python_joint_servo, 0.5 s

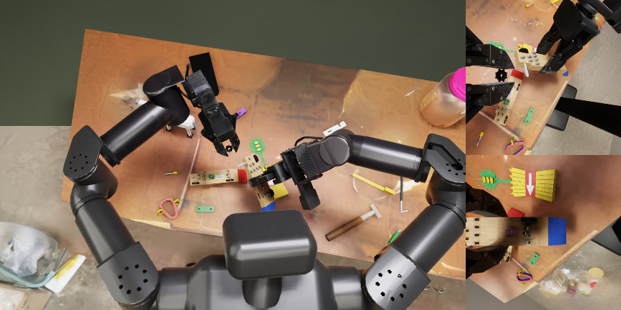R joints -87 -50 104 -115 51 -38 27, 332 -31 142, 4 52 -85, -50 75 43, 46. L joints -76 36 -77 -86 11 -17 -91, 402 54 233, -34 -28 -90, -44 89 -12, 23. Camera 13 58 1315, 32 -1 -95, -1 -100 1
right.servo_j([-1.515, -0.874, 1.819, -1.999, 0.895, -0.658, 0.466])
right.gripper.move(0.046)
left.servo_j([-1.326, 0.630, -1.347, -1.506, 0.195, -0.289, -1.589])
left.gripper.move(0.023)

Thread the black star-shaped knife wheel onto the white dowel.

right.gripper.move(0.000)
left.servo_j([-1.427, 0.581, -1.462, -1.484, 0.162, -0.576, -1.596])
left.gripper.move(0.000)
